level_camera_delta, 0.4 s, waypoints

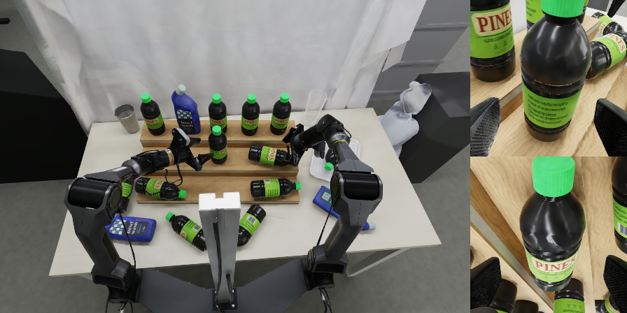R 186 803 563, -47 86 21, -25 10 -96, 86. L -113 783 559, 74 39 55, 60 -3 -80, 77. Camera 976, 0 83 56, 100 0 0

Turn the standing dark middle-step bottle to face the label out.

R500500500500500500501 L511463494488457508491
